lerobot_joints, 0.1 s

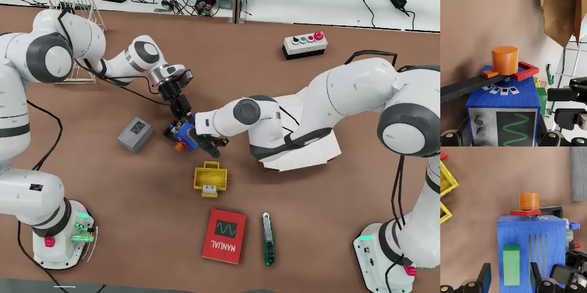R joints 36 32 23 -115 -54 167 -43, 324 91 101, 25 38 -89, 48 75 46, 46. L joints -3 48 -23 -101 -38 103 44, 385 154 63, -72 -56 -42, -23 -38 90, 65. Camera -200 1 1110, 43 3 -90, 8 -100 1
{"right_j1.pos": 35.6, "right_j2.pos": 31.9, "right_j3.pos": 22.7, "right_j4.pos": -115.0, "right_j5.pos": -54.1, "right_j6.pos": 167.4, "right_j7.pos": -42.9, "right_grip.pos": 52, "left_j1.pos": -2.9, "left_j2.pos": 48.0, "left_j3.pos": -23.3, "left_j4.pos": -101.1, "left_j5.pos": -37.7, "left_j6.pos": 102.9, "left_j7.pos": 43.6, "left_grip.pos": 74}

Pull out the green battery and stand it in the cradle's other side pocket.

{"right_j1.pos": 36.6, "right_j2.pos": 33.9, "right_j3.pos": 21.5, "right_j4.pos": -113.2, "right_j5.pos": -55.1, "right_j6.pos": 167.8, "right_j7.pos": -42.1, "right_grip.pos": 52, "left_j1.pos": -3.0, "left_j2.pos": 47.9, "left_j3.pos": -23.2, "left_j4.pos": -101.5, "left_j5.pos": -37.7, "left_j6.pos": 103.6, "left_j7.pos": 43.9, "left_grip.pos": 29}
